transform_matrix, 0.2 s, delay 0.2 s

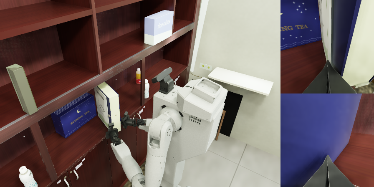R 546 -4 56, 94 31 -10, 32 -95 4, 0. L 545 110 57, 86 -50 -11, -51 -86 -3, 0. Base. Camera -432 999 1292, 49 -67 -56, -81 -59 0
right matrix: 0.085 0.318 0.944 0.546 0.067 -0.947 0.313 -0.004 0.994 0.036 -0.102 0.056; gripper: 0.000
left matrix: 0.083 -0.507 0.858 0.545 -0.081 -0.862 -0.501 0.110 0.993 -0.028 -0.113 0.057; gripper: 0.000
base: 0.000 0.000 0.000

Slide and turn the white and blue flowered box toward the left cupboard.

right matrix: 0.071 0.443 0.894 0.550 0.079 -0.896 0.438 0.049 0.994 0.039 -0.099 0.056
left matrix: 0.094 -0.400 0.912 0.535 -0.073 -0.916 -0.394 0.164 0.993 -0.029 -0.116 0.056
base: 0.000 0.000 0.001
